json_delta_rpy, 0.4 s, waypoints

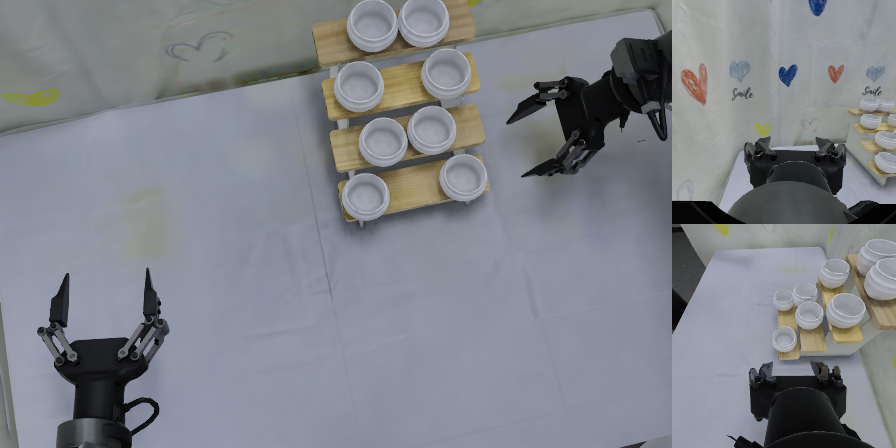R 487 -306 117, 1 57 -82, 100 -1 0, 73. L 411 205 229, 95 -16 -26, -16 -99 1, 88. Camera 159 7 1227, 25 -6 -97, -22 -97 0

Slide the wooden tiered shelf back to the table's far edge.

{"done": true}
